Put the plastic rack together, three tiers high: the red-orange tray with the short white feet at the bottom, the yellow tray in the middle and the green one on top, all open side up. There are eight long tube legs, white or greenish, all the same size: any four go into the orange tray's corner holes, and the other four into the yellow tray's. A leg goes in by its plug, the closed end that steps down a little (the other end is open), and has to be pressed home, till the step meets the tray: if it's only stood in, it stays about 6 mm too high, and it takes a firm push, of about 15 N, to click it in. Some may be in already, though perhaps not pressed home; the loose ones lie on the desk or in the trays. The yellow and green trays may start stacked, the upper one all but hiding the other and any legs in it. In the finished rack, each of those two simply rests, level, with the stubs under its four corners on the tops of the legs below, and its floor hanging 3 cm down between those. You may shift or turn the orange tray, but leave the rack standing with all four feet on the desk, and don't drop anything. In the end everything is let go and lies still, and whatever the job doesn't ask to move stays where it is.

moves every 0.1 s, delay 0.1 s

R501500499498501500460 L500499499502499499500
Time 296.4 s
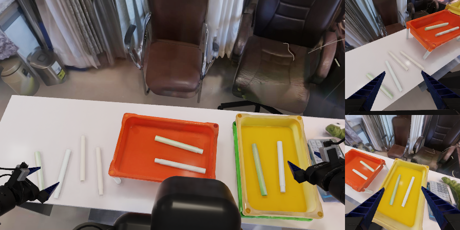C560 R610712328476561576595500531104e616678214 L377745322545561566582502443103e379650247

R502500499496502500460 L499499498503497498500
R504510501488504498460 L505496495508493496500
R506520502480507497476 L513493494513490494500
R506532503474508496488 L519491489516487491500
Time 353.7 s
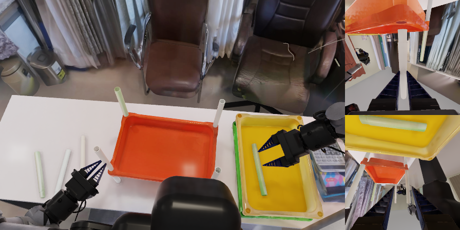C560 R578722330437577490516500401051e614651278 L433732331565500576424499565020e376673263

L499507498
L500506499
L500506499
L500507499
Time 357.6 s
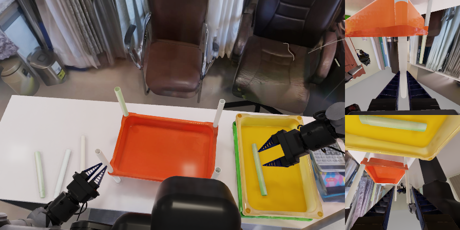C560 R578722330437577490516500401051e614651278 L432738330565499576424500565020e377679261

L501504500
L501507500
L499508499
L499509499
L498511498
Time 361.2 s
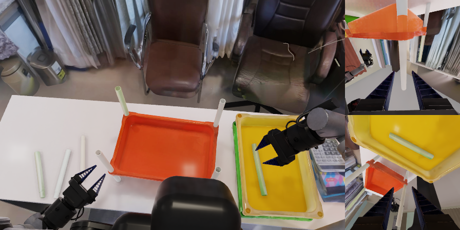C560 R579729335464593505547523415051e615646272 L427740324565496576424500565051e377683259

R489516506517483484500 L483504486497500502500
R489517506516482484500 L474502489495500504500
R488517506516482483500 L462504485493500506500
R487516506515482483500 L456504485492500507500
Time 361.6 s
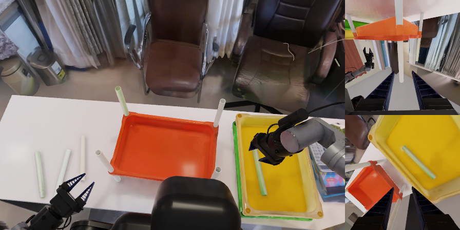C560 R576737340489596526575525438051e614644272 L414741317565505576424500565051e377679257

R485516504514481483500 L456505486492500507500
R487516504513481483500 L468504490494500506500
R487516502512481484500 L480503493495500504500
R489516502512481484500 L491501496497500502500
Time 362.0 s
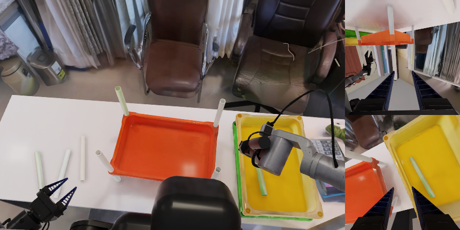C560 R572742343503590542591514462051e611643277 L401743314564516575424500565051e376675257

R490517500511480483500 L497500498
R493521497507485487500
R497525495504491492500
R501523496501496496500
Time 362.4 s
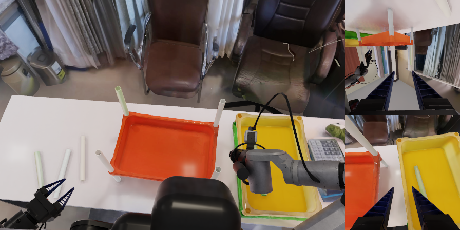C560 R569749345510582557599497486051e608647285 L400743313564517575424500565051e376674257

R501520495
R501510499
R500504499
hold
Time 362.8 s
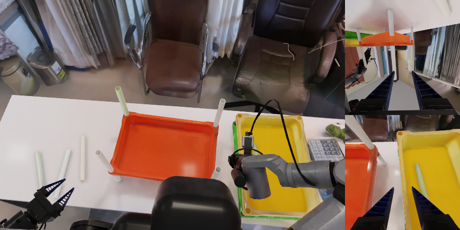C560 R570755344511581557599495488051e607651288 L400743313564518575424500565051e376673257

hold
R501505500500500500493
R502510500500500501493
R503515499
R504518499
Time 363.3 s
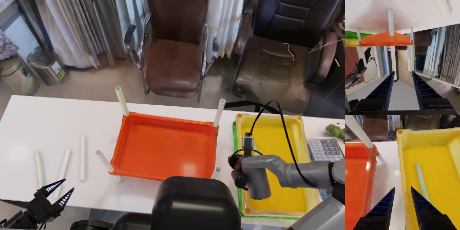C560 R570757344510581557599496488045e607652288 L400743313564518575424500565051e376673257

R503520498
R502520499
R502516499
R502511499
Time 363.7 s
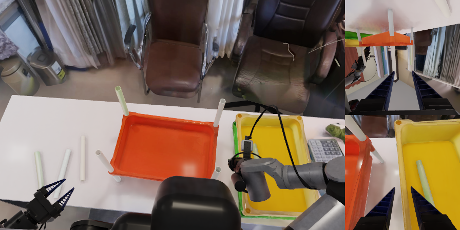C560 R571765344510581557599496488045e607657290 L400743313564518575424500565051e376673257

R501506499500500499460
R500503500500500500460
R500502500500500500470
R501501500500501500482
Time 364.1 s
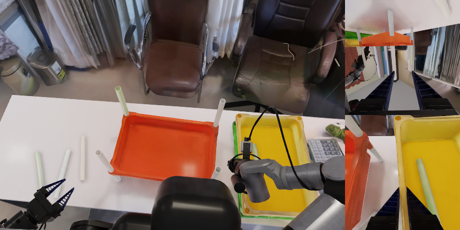C560 R571767343510581557599496488019e606659291 L400743313564518575424500565051e376673257

R501501500500501500482
R501502500500500500482
R501499500500498498490
R501496500499497497490
